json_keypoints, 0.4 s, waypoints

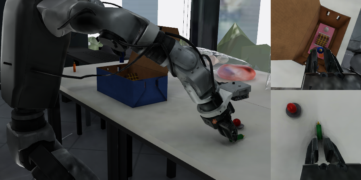R 271 -426 13, 57 -7 -82, -13 -99 -1, 11. L 278 49 130, 23 -56 -79, -92 -40 1, 14. Camera -313 -909 326, 54 80 -27, 83 -56 0
{"right": {"points": [201.8, -418.2, 110.8, 272.8, -410.8, 13.1, 268.7, -441.5, 12.7]}, "left": {"points": [249.6, 116.1, 225.1, 262.4, 42.1, 130.0, 293.1, 55.4, 129.7]}}

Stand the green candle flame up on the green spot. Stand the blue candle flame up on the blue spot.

{"right": {"points": [201.3, -419.7, 111.1, 271.3, -416.1, 13.1, 268.9, -436.4, 12.8]}, "left": {"points": [253.5, 109.9, 198.8, 268.7, 37.1, 104.1, 287.5, 43.9, 104.0]}}
